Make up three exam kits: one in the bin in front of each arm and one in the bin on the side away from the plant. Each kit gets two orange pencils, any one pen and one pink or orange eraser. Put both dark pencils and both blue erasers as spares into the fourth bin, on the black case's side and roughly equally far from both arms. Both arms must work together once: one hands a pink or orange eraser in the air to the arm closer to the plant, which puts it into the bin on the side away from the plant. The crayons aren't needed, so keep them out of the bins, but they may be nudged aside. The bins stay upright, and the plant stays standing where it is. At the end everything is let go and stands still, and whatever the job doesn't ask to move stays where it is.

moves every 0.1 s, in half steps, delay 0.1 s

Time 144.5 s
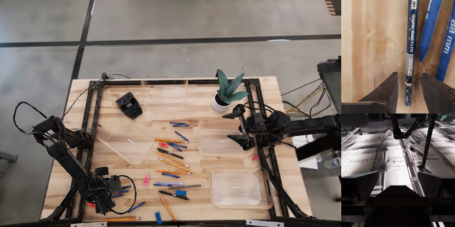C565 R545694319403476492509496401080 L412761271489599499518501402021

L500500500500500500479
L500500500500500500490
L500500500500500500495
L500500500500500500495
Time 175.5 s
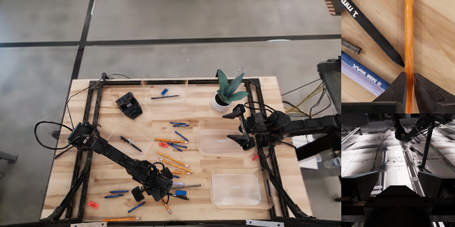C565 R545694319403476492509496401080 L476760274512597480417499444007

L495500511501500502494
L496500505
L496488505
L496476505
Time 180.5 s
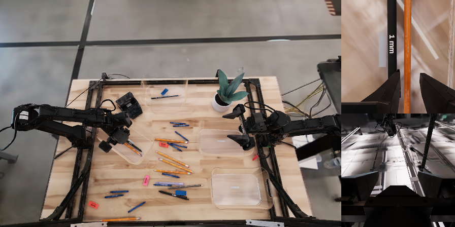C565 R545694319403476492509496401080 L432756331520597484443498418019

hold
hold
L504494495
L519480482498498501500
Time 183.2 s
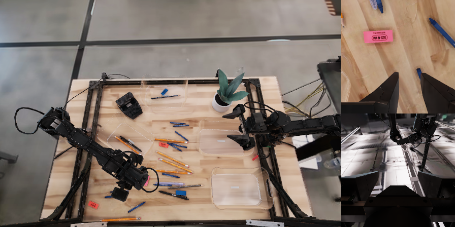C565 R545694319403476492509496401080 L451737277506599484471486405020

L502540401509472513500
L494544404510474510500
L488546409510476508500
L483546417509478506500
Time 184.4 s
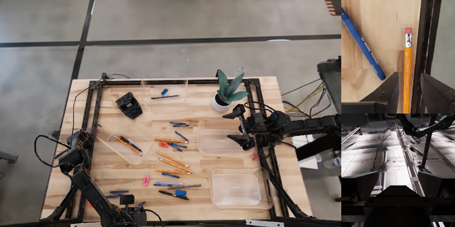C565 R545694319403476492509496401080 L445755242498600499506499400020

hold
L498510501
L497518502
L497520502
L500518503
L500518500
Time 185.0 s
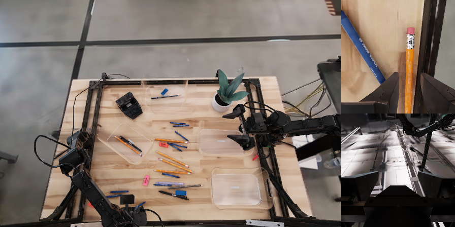C565 R545694319403476492509496401080 L444758242498600499506499400020

L500518500
L500516500
L498514501
L498510501
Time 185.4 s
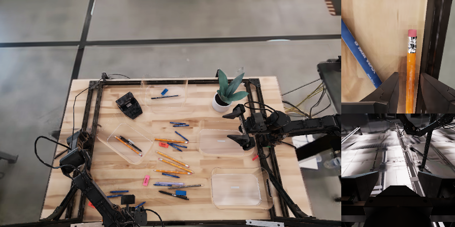C565 R545694319403476492509496401080 L444761242498600499506499400020

L500504500500500500480
L500502500500500500480
L498502501500500500490
L498502501500500500494
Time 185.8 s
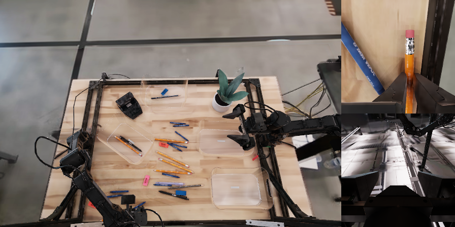C565 R545694319403476492509496401080 L444762242498600499506499400007

L498502501501500502494
L498502501501500502494
L502490506
L504480512
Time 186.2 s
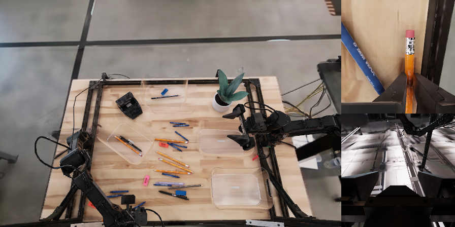C565 R545694319403476492509496401080 L445762242498600499506499400007

L506474515
L504478512
L502490506
hold
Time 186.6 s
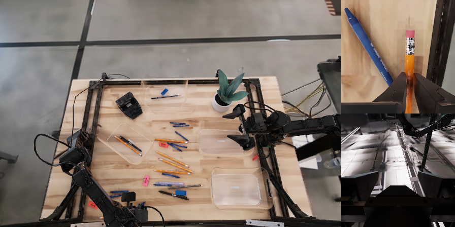C565 R545694319403476492509496401080 L445758245498600499506499400007

hold
hold
L499496506500502500494
L506484525502506499494
L513468550503512498494
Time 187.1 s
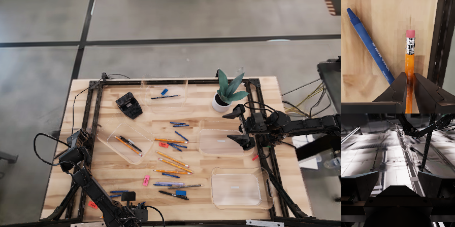C565 R545694319403476492509496401080 L445757246498600499505499400007

L515454575505518497494
L513446596507522495494
L508442614507526495494
L498444623509528496494
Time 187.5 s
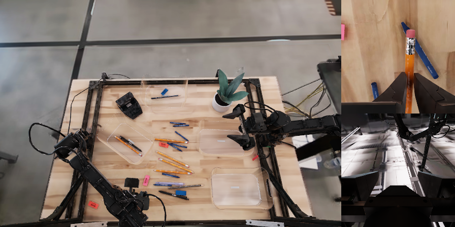C565 R545694319403476492509496401080 L448748262500600502492502400007

L487446628510530498494
L477454628510530498494
L468460622509528499494
L463468611510526500494
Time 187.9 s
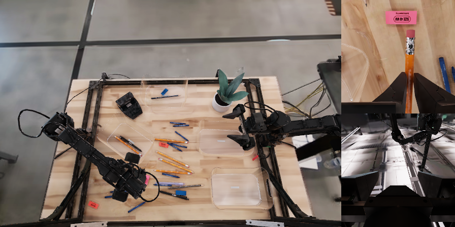C565 R545694319403476492509496401080 L446737288502600508472508404007

L463476597509524503494
L463484580507522503494
L470492558506516501494
L481496533504508499494
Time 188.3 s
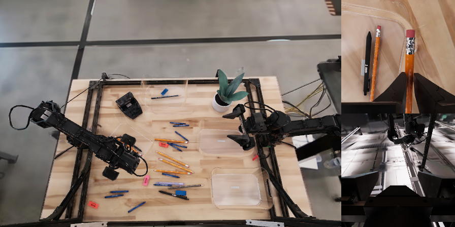C565 R545694319403476492509496401080 L440732306502599512456512411007

L492498513
L498498504
hold
hold
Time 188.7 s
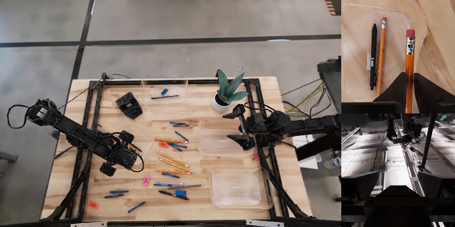C565 R545694319403476492509496401080 L438731309503599513454513412007

hold
L505506504498502501494
L519524513495504503494
L534548528491508504494
L544568542488510504494
L545576554486512500494
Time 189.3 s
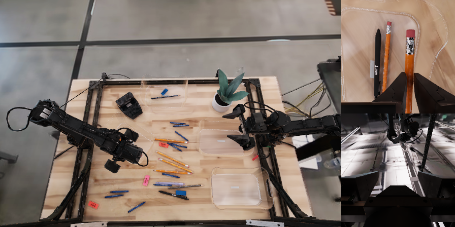C565 R545694319403476492509496401080 L442738313501600509451509413007

L541576562484512499494
L532570560486512498494
L521556551488510496494
L510536532493506497494
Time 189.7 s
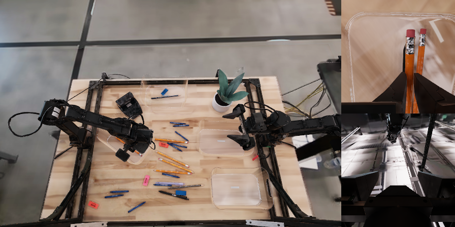C565 R545694319403476492509496401080 L450753325502600499445500417007

L505514514
hold
hold
hold
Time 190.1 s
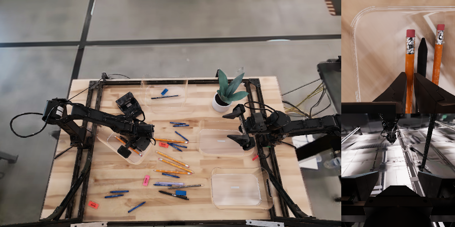C565 R545694319403476492509496401080 L450756328503600496443499418007

hold
L500498500500500500528
L500496500500500500528
L500496500500500500522
L501498502499500498505
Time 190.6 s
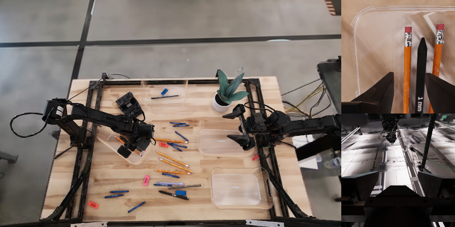C565 R545694319403476492509496401080 L450756328503600496443499418031

hold
hold
hold
hold
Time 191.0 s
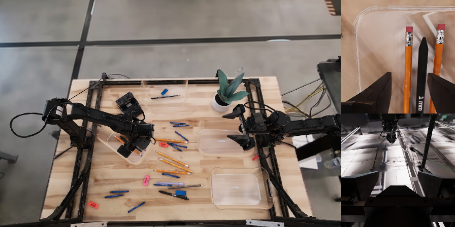C565 R545694319403476492509496401080 L450755328503600496444498417033

L498492490498498501500
L493468461495492503500
L482438432490486510500
L467420414486482515500
L455414414486480515500
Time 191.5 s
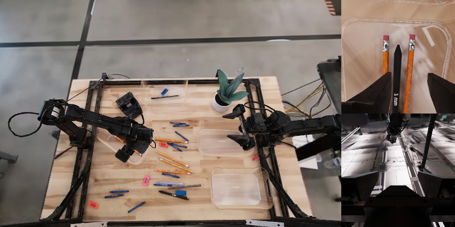C565 R545694319403476492509496401080 L448748318499600492449493414033

L451424429490482514500
L465450456494488509500
L485478481498496504500
L498494497
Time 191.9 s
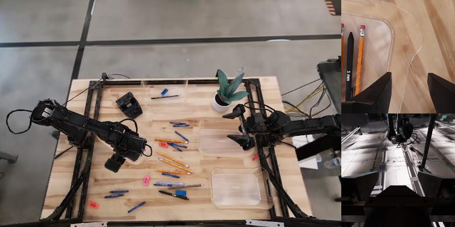C565 R545694319403476492509496401080 L440735306493599486459484410033

hold
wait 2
L499502491500500503500
L495508469497498507500
L487516439496496515500
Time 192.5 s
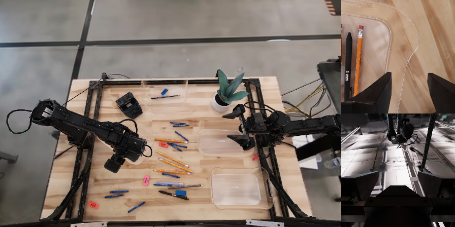C565 R545694319403476492509496401080 L439735305491599485459483410033

L475524412496492525500
L462532393498490533500
L444538381504488537500
L427542378509488538500
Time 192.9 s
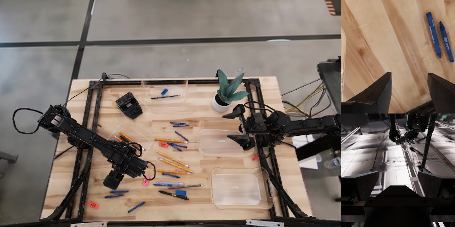C565 R545694319403476492509496401080 L433740287475595483468476408033

L413544385516488537500
L403546399521488537500
L403544417522490531500
L411538435523492526500
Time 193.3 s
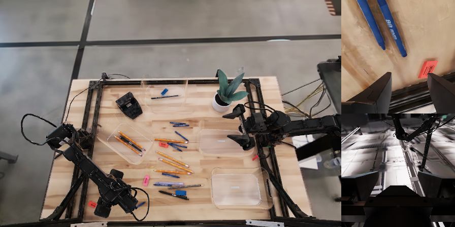C565 R545694319403476492509496401080 L415748265453588491482481404033

L429530454520494518500
L457518474512496511500
L483506490505498504500
L498502497
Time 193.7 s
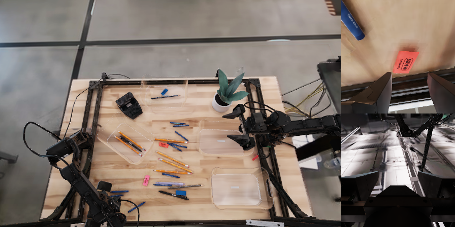C565 R545694319403476492509496401080 L402753257444583499487490401033

hold
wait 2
L497508502500504500500
L493516505502506499500
L492518506503506500500
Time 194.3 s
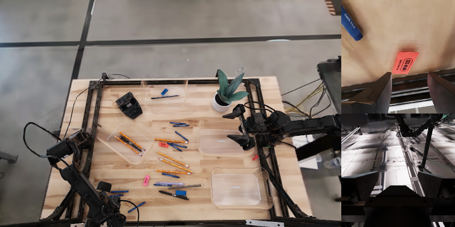C565 R545694319403476492509496401080 L402754257444583500486490402033

L496510501
hold
L500508500
L500512500
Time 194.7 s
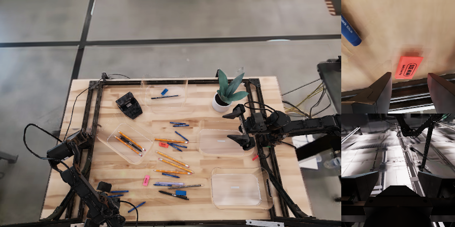C565 R545694319403476492509496401080 L401756257444583502483491402033

L500516500
L500514500
L500514500
L500510500
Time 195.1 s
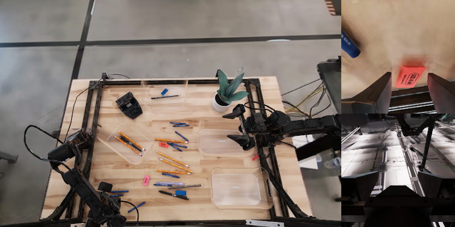C565 R545694319403476492509496401080 L401758257444583502483491402033

L500506500500502500467
L498504501500502500467
L500500500500500500479
L500500500499502498481
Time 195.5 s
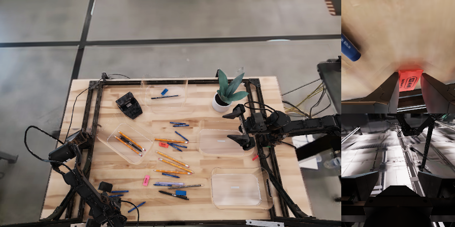C565 R545694319403476492509496401080 L401759258443582502484491402020

L500502500500500500481
L500502500500500500481
L504490502
L505478504
L509472503
L507480503
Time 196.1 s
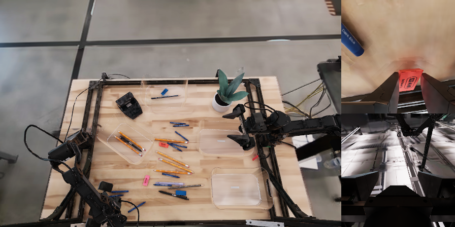C565 R545694319403476492509496401080 L402756258444583502483491402020

L503492500
hold
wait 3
L515492507498500497490
L550472526492498486490
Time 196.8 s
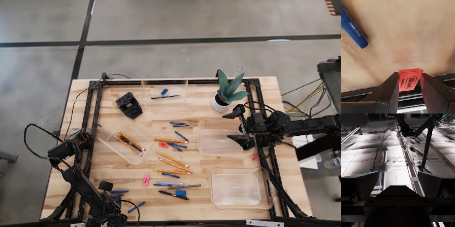C565 R545694319403476492509496401080 L403754258444583502483491402020

L592448555485498471490
L622428591483498458490
L629416625486496449490
L615412651493494444490
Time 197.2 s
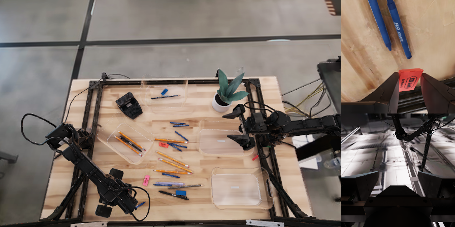C565 R545694319403476492509496401080 L422744271463593492482485403020

L590416661502494447490
L560426653510494454490
L532444626512494465490
L513468581510494479490
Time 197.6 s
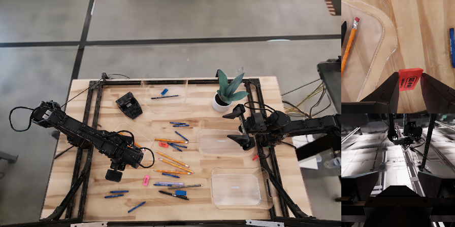C565 R545694319403476492509496401080 L439729301497600493482493402020

L503488532504498492490
L499498506
hold
hold
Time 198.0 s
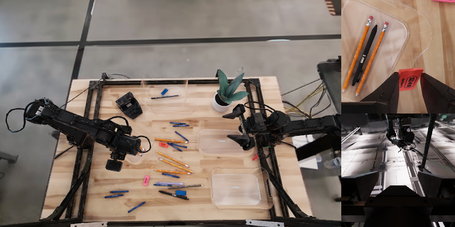C565 R545694319403476492509496401080 L440726308503600496483497402020

hold
L503538518505502507490
L497618558513508525490
L472678593516514540490
L457650581511514536490
L473570538504508517490
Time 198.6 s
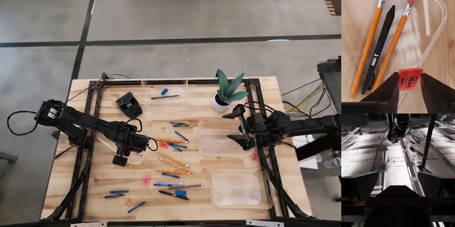C565 R545694319403476492509496401080 L437748321486599503477500403020

L493514507
hold
hold
hold
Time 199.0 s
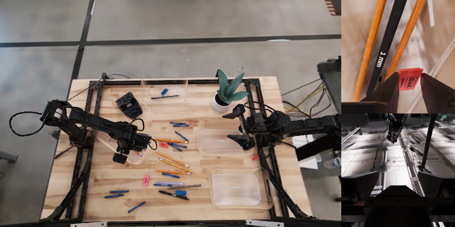C565 R545694319403476492509496401080 L434753323481598504475500403020

L500498500500500500514
L498496501500500500510
L500498500500500500508
hold
hold
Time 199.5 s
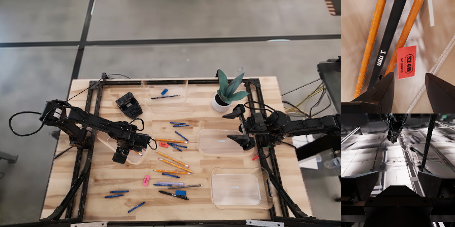C565 R545694319403476492509496401080 L434753323481598504475500403029

hold
hold
L517490496499496496500
L552464481497488482500
L589430463493480469500
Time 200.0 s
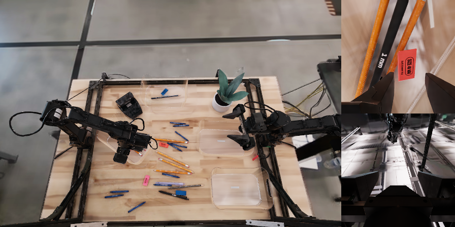C565 R545694319403476492509496401080 L437751323484599504477500403029

L601408452490476461500
L591404451488478462500
L556430466490484475500
L524468486495492489500
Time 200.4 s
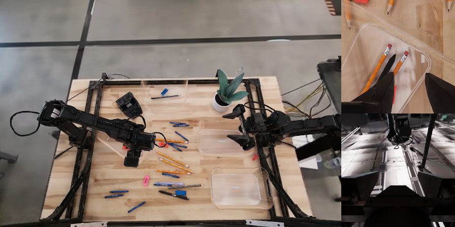C565 R545694319403476492509496401080 L455736314507600497492498400029

L505494497
hold
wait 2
L506500498
L526498492500500497500
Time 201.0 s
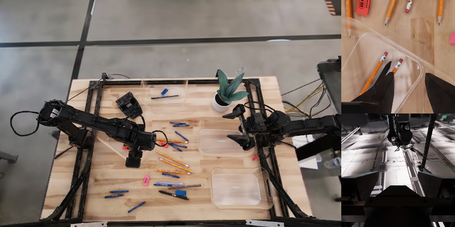C565 R545694319403476492509496401080 L457734312510599496494497400029

L554498479501498494500
L580500464501494492500
L599504453503492491500
L610512445502492489500
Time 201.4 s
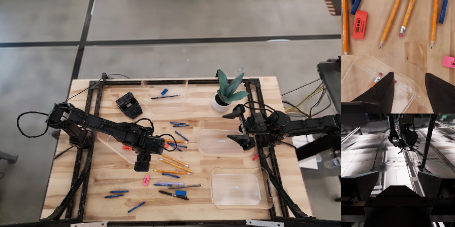C565 R545694319403476492509496401080 L468734307514599497496498400029

L616520436502492489500
L617530426501492487500
L612538422500490486500
L602546422500490486500
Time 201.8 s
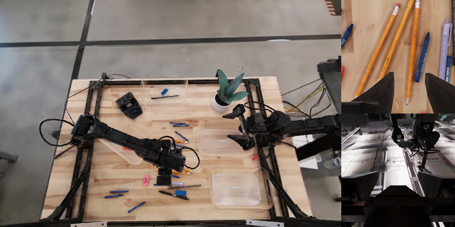C565 R545694319403476492509496401080 L491740294522598500501500400029

L587550425498490487500
L571550431499492488500
L554548441499494491500
L540536455497496492500
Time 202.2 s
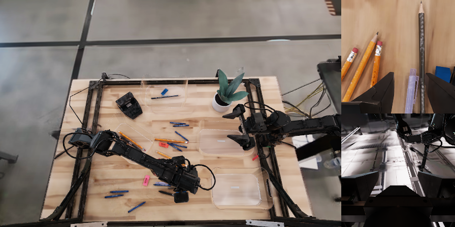C565 R545694319403476492509496401080 L508751279530595501507499400029

L522522475
L509508489
hold
hold
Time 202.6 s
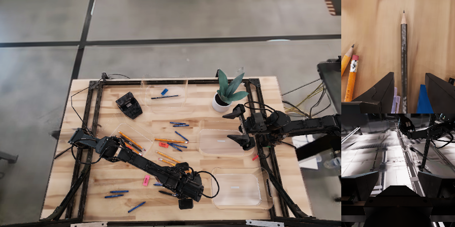C565 R545694319403476492509496401080 L512755275532595500508498400029

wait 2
L502508503502498499492
L502516506500498500492
L502520506500500500495
L501520502
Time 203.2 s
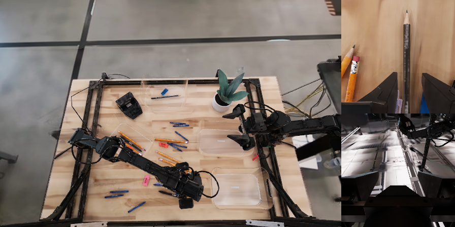C565 R545694319403476492509496401080 L512757275533594501509498400022

L499518498
L499516498
L500514500
L502512499
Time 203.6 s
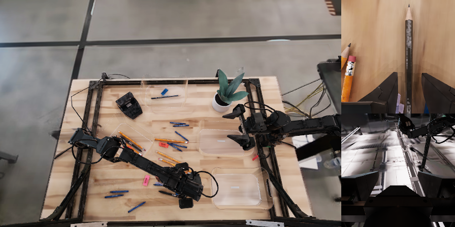C565 R545694319403476492509496401080 L512761276533594501509498400022

L500512500
L500508500
L498504501501500502479
L500502500500500500479
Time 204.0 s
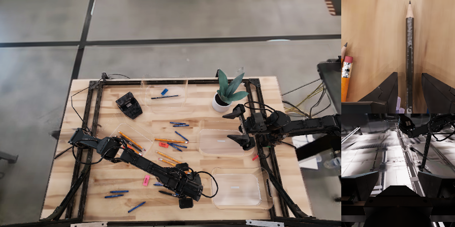C565 R545694319403476492509496401080 L512762276533594501509498400016

L500500500500500500490
L500500500500500500495
L500500500500500500495
L500500500500500500495
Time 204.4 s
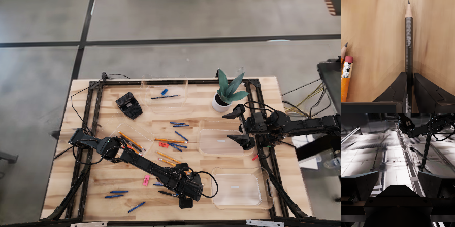C565 R545694319403476492509496401080 L512762276533595501509498400007

L500490500
L500476500
L498470501
L500480500
L500492500
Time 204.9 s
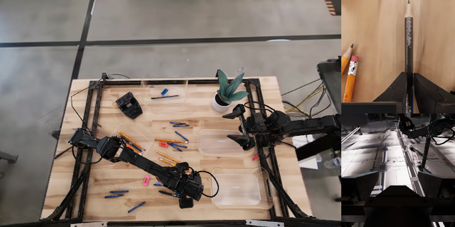C565 R545694319403476492509496401080 L512758276533595501509498400007

hold
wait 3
L503482522
L514432576498502501495
L515382636496502501495
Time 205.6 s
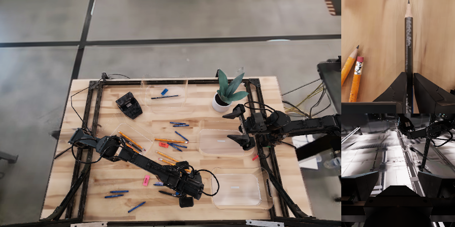C565 R545694319403476492509496401080 L512755279532595501509498400007

L502354671494504499495
L486366661496504498495
L478410605
L489462540
